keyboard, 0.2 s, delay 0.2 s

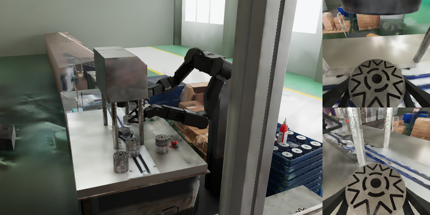R -210 713 1984, -48 27 -83, -87 0 50, 75. L -200 679 1655, -94 27 -21, -22 1 98, 74. Camera 780, 0 34 94, 100 0 0

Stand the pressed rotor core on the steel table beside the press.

R> a1 f9 w1 x41 L> a11 f5 s2 x41
